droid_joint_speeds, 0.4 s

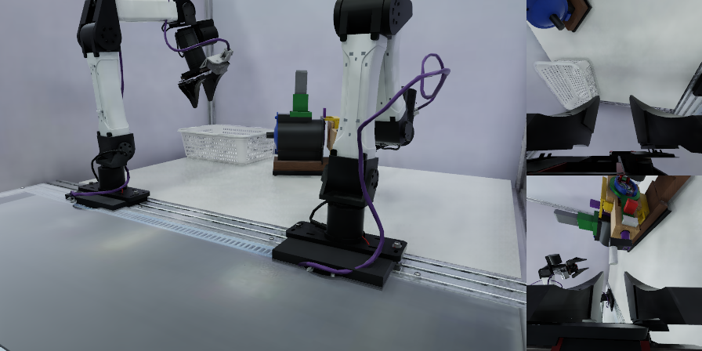R joints -5 94 29 54 -51 65, 361 -179 150, 68 72 -12, 13 -28 -95, 41. L joints -11 86 92 -81 13 87, 299 247 240, 23 -27 -94, -96 12 -27, 61. Camera -598 -497 284, 83 50 -23, 51 -86 0

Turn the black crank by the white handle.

[0.04, 0.10, 0.13, -0.03, 0.04, 0.00, 0.58, 0.00, 0.00, 0.00, 0.00, 0.00, 0.00, 0.29]
